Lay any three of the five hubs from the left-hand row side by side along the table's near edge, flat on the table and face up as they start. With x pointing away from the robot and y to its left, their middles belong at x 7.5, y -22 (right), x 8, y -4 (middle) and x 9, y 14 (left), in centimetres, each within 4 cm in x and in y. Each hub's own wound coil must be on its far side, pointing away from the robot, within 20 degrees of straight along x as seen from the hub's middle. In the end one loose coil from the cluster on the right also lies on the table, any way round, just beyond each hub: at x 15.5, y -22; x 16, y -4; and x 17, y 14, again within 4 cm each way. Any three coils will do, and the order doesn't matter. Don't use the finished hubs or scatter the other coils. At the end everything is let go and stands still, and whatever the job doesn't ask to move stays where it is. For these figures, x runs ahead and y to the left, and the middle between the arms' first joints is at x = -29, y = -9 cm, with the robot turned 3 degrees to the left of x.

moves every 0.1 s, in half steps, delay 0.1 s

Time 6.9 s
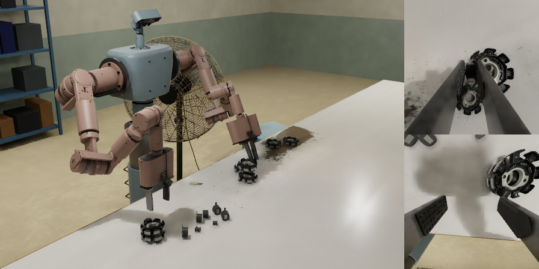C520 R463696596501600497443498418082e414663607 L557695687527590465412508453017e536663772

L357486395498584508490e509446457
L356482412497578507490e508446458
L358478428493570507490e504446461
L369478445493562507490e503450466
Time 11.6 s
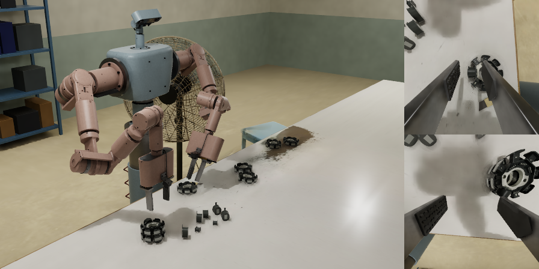C520 R463696596501600497443498418082e414663607 L493700655466584457421500562034e531652758

L530506518504496499500e514506513
L608518568514484495500e545516544
L695524630525470490500e580524581
L753518682531460486500e601520610
L759500708532456483500e600510620
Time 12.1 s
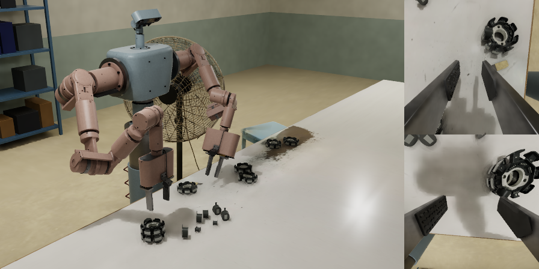C520 R463696596501600497443498418082e414663607 L520703673476590464413497549034e540655768

L714484692526462482500e581502609
L637484631515476487500e550498575
L560492558505490494500e521498534
L514498513
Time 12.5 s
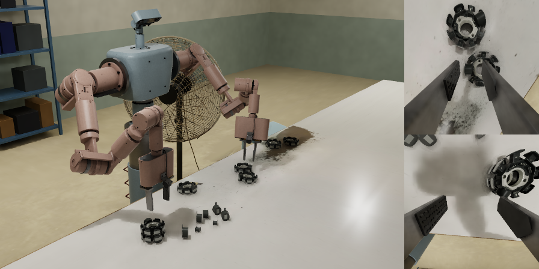C520 R463696596501600497443498418082e414663607 L557701706493596474404500528034e554656787

hold
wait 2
L500512500
L500524500
L498528501
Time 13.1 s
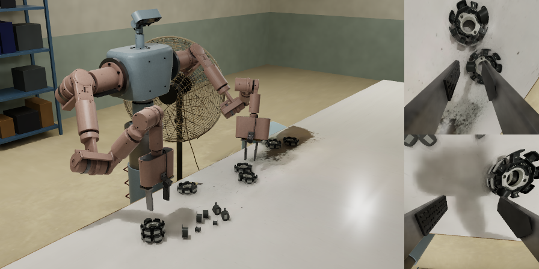C520 R463696596501600497443498418082e414663607 L558702706493596474404500528034e555656788

L499528503
L501530502503502501500
L501530502
L500520500
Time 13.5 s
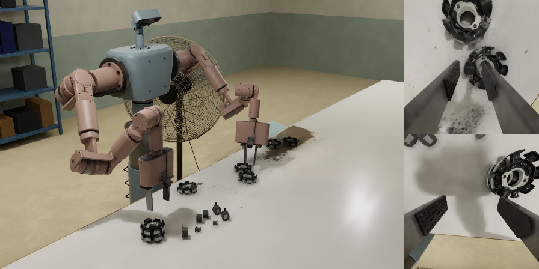C520 R463696596501600497443498418082e414663607 L558708706492597475404500528034e553658789

L498512501
L500506500500500500466
L500502500500500500466
L500500500500500500484
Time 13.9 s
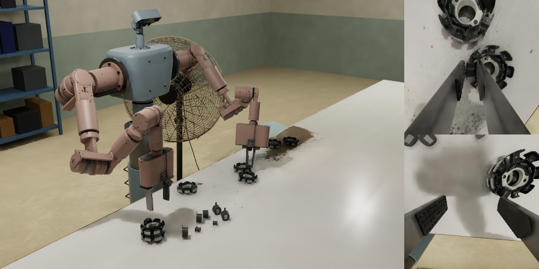C520 R463696596501600497443498418082e414663607 L558710706493597475404500528017e553659789

L500500500500500500484
L500500500500500500484
L500490500
L500478500
L500472500
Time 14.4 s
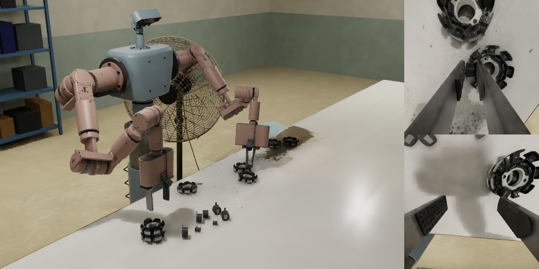C520 R463696596501600497443498418082e414663607 L557709707492597476404500529017e553659789

L502468499
L502470499
L501470497
L499470498
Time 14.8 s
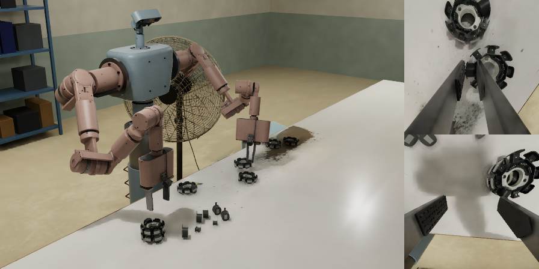C520 R463696596501600497443498418082e414663607 L558703707493597476404500529017e555656788

L499470498
L501470497
L502470499
L502468499
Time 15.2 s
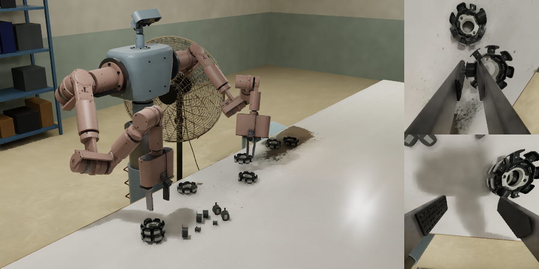C520 R463696596501600497443498418082e414663607 L558697707493597476404500529017e556653786

L499470498
L499470498
L501470497
L501482497
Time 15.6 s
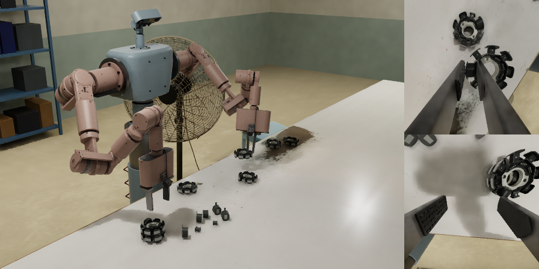C520 R463696596501600497443498418082e414663607 L558692707493597476404500529017e557650784

L499492498
hold
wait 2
L458522478500514500490e483510483
L364564434501542502490e441532443
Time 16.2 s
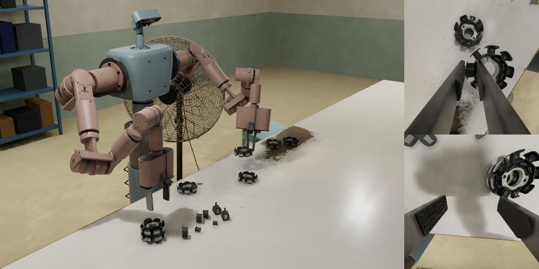C520 R463696596501600497443498418082e414663607 L557690706492597476405500530017e555650782

L287586407499562503490e406542417
L305564423498552501490e414532428
L408526469498522501490e458514468
L478504493498506501490
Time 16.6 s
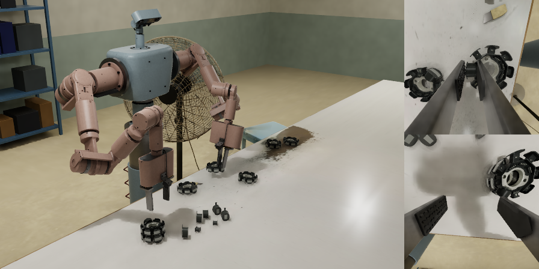C520 R463696596501600497443498418082e414663607 L523703691484596479420500560017e542656770

hold
hold
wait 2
L500512500
L500524500
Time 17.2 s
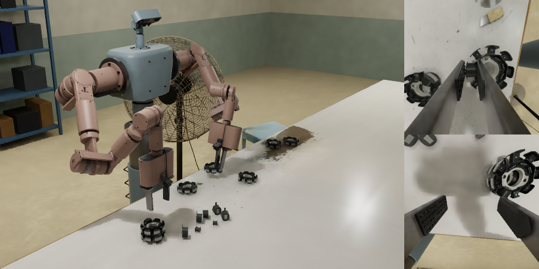C520 R463696596501600497443498418082e414663607 L522704691483596479421500561017e541656770

L501516502
L501516502501500497490
L500520500
L498518501
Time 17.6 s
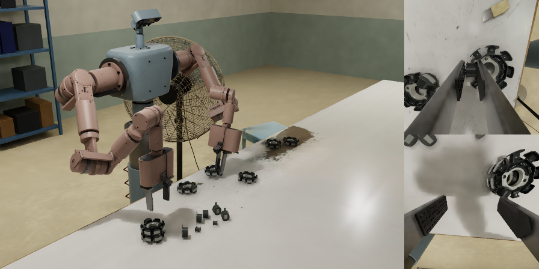C520 R463696596501600497443498418082e414663607 L522707691484596479421501561017e541658771

L500510500
L500508500
L500504500500500500518
L501500502500500500518
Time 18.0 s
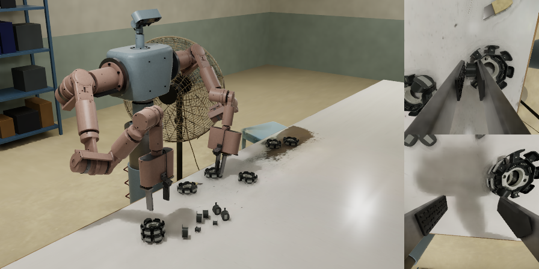C520 R463696596501600497443498418082e414663607 L522710691485596479421501561021e540659771

L500488500500500500508
L500478500
L500472500
L500470500
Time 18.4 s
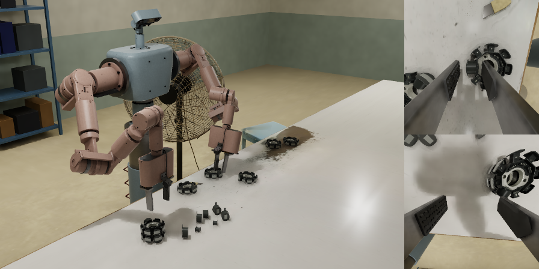C520 R463696596501600497443498418082e414663607 L522708692485597479421501561034e541658771

L499470498
L499470498
L500482500
L502494499
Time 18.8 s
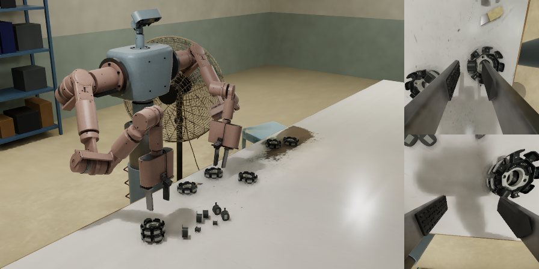C520 R463696596501600497443498418082e414663607 L522702691485597479421501561034e542655769

hold
hold
L502500499500496500500e500500500
L511502495500484500500e502498499
L524506488503472501500e502496499
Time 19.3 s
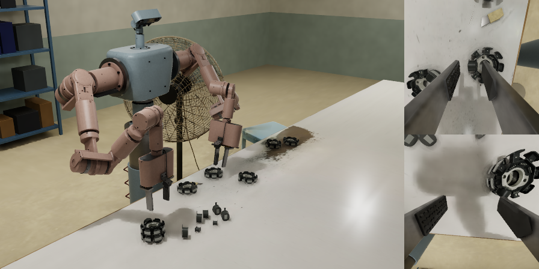C520 R463696596501600497443498418082e414663607 L523701691485597479419501559034e542655769

L536506482503460501500e502492496
L544506479502452499500e505492497
L550506477502448499500e505490497
L553506478499446498500e505490497
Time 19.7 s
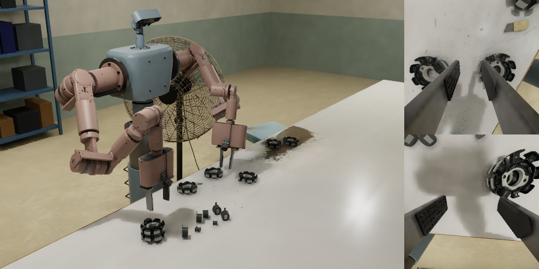C520 R463696596501600497443498418082e414663607 L530703687492597477405499531034e542654769

L554504480499446498500e506492498
L549504483499450498500e505490497
L543502485497456499500e503492498
L534500489497468499500e503496498
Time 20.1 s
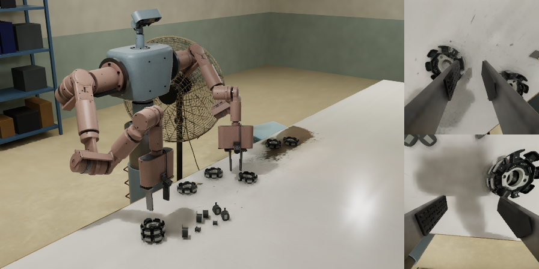C520 R463696596501600497443498418082e414663607 L541704683501597475400499492034e543652768

L520500494499482498500e502496499
L508500497499494498500e500498500
hold
hold
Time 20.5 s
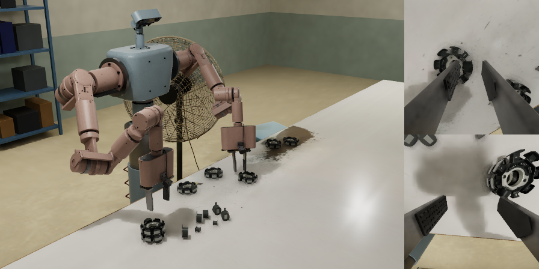C520 R463696596501600497443498418082e414663607 L544704682505597474402500481034e544651768

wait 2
L504510502
L506520505499504503500
L505526507
L502524503
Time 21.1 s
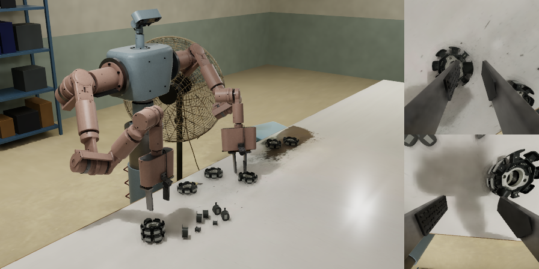C520 R463696596501600497443498418082e414663607 L545706682504596474402499482034e544652769

L501518502
L501512502
L501510502
L501506502502500499466
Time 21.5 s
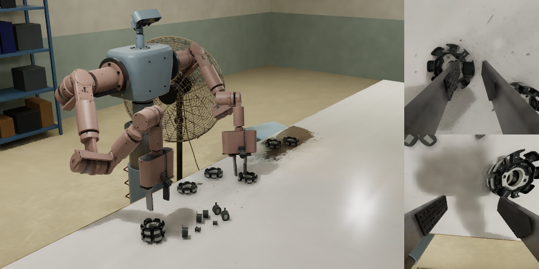C520 R463696596501600497443498418082e414663607 L545709683503596473402499482034e544654770

L500502500502500499466
L499500498500500500484
L501502502500500500484e494508502
L501502502500500500484
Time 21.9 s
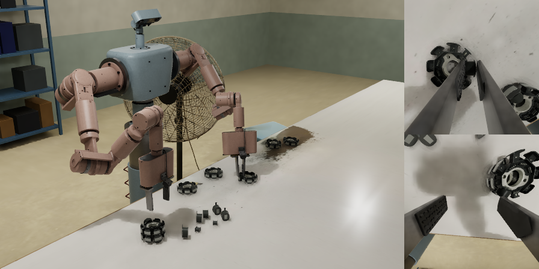C520 R463696596501600497443498418082e414663607 L545710683504596474402499482017e544654770

L498490501
L500476500
L500470500
L502468499
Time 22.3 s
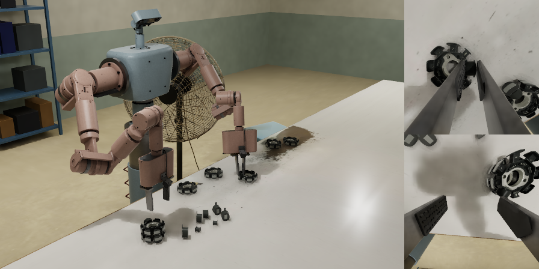C520 R463696596501600497443498418082e414663607 L545708684504597475402499483017e543653769

L502470499
L501470497
L501482497
L501492497
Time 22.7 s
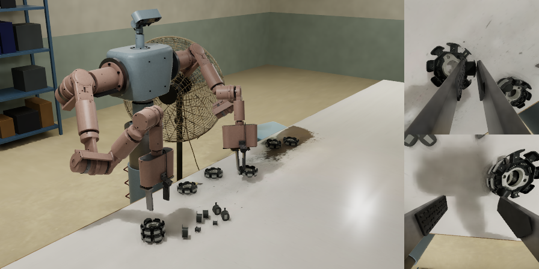C520 R463696596501600497443498418082e414663607 L546702683504597475402500483017e544651768

hold
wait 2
L501500502500498500490e498504501
L501500504500494500490e498504501
L503502508501488502490e498504501
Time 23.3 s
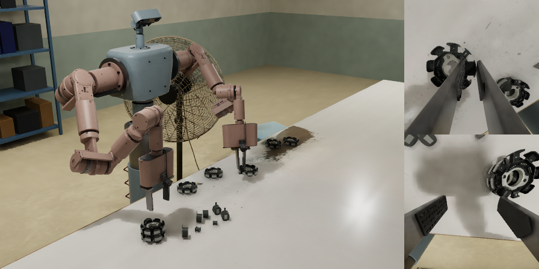C520 R463696596501600497443498418082e414663607 L546701683504597475402499481017e544650768

L505504511502482503490e497504499
L506504515502476503490e496506501
L506504520505470504490e494506499
L508506521505466504490e493506497
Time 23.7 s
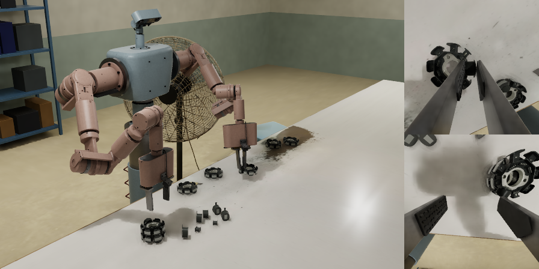C520 R463696596501600497443498418082e414663607 L547702686506597477406498466017e544651768

L507506524505462504490e493508500
L508506529505458504490e491510501
L509506530505454504490e491510501
L510506532505452504490e490510500
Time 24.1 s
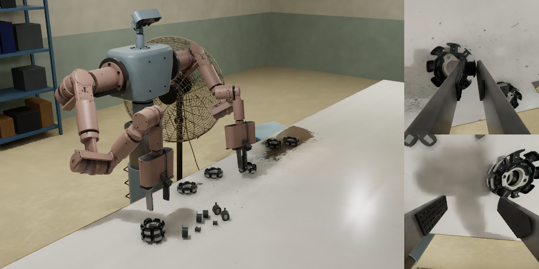C520 R463696596501600497443498418082e414663607 L548703692509598483421497439017e542653768

L510504535505448504490e490510500
L508504536505446504490e490510500
L507504539506446501490e488512501
L507504539504444499490e488512501
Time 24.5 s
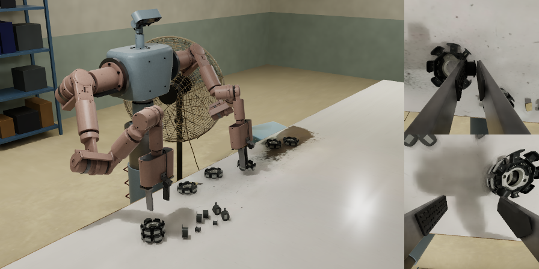C520 R463696596501600497443498418082e414663607 L550704699511599491451498413017e540655768

L506504540504444499490e488512501
L507504541504444499490e488512501
L507502541503442498490e488510501
L504500541503442498490e488510501
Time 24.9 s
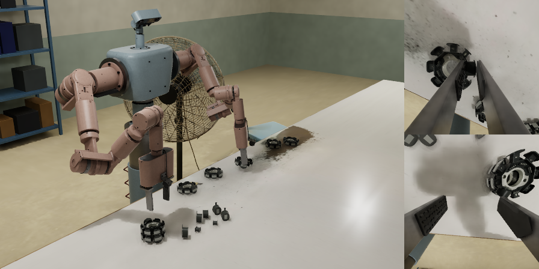C520 R463696596501600497443498418082e414663607 L552705707514599500494500400017e538657768

L503500539505446497490e487510499
L503500539504448495490e490510500
L502500538504448495490e491510501
L502500538504452495490e491510501
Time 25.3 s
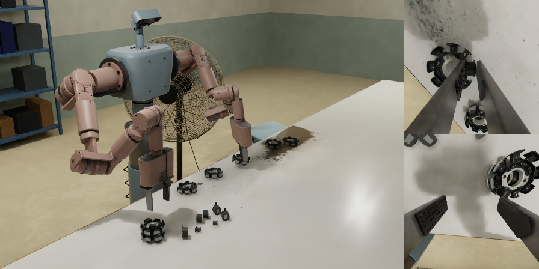C520 R463696596501600497443498418082e414663607 L553705716515598508535502406017e536659768

L500500534503456493490e491510501
L499498530503458493490e491508501
L499498530503464493490e491508501
L498498526502468496490e491508501
